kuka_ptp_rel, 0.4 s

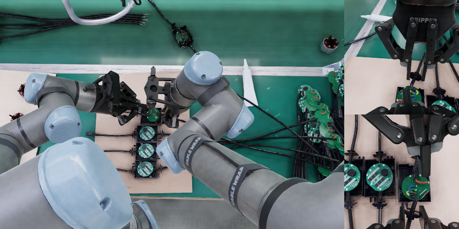R joints -48 -102 -129 -27 104 -47, 409 41 55, 0 31 -95, 100 0 0, 23. L joints -60 -95 -135 -64 45 123, 422 103 81, 11 -76 -64, -99 -14 0, 0. Camera 78 -7 973, 34 3 -94, 2 -100 -2

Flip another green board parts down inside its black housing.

R: PTP_REL {A1 0.09, A2 -2.36, A3 -1.02, A4 3.43, A5 -0.02, A6 0.08}
R: GRIP(0.0)
L: PTP_REL {A1 -1.79, A2 -4.19, A3 -0.19, A4 4.22, A5 0.09, A6 0.26}
L: GRIP(0.0)
